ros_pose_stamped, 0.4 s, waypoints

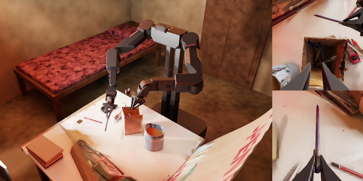R 636 -26 74, 60 37 -71, 63 -76 14, 10. L 562 147 206, 48 -21 -85, -52 -85 -8, 21. Camera 1543 1059 1255, -61 -55 -56, -67 74 0
right_pose: {position: {x: 0.6360, y: -0.0259, z: 0.0744}, orientation: {x: -0.861, y: -0.337, z: -0.376, w: 0.067}}
right_gripper: {position: 0.0101}
left_pose: {position: {x: 0.5622, y: 0.1469, z: 0.2065}, orientation: {x: 0.924, y: -0.269, z: 0.268, w: 0.037}}
left_gripper: {position: 0.0212}

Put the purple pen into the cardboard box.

right_pose: {position: {x: 0.6407, y: -0.0281, z: 0.1342}, orientation: {x: -0.788, y: -0.468, z: -0.400, w: 0.008}}
right_gripper: {position: 0.0000}
left_pose: {position: {x: 0.5403, y: 0.1634, z: 0.1994}, orientation: {x: 0.880, y: -0.263, z: 0.385, w: 0.091}}
left_gripper: {position: 0.0000}
